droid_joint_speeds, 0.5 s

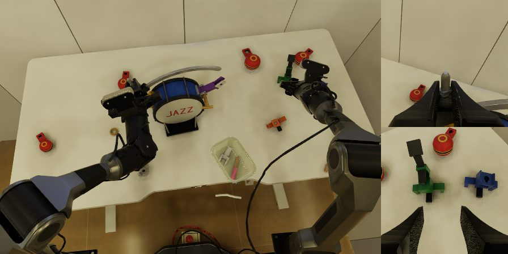R joints -8 110 -67 -37 13 47, 479 -407 89, 63 -23 -75, -39 -92 -5, 48. L joints -47 103 -59 -70 -57 29, 436 115 227, 98 12 -15, 16 -95 28, 14. Camera -7 -15 868, 43 -3 -90, -7 -100 -1

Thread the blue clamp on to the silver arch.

[-0.12, 0.11, -0.04, -0.23, 0.04, 0.27, 0.53, 0.00, 0.00, 0.00, 0.00, 0.00, 0.00, 1.00]
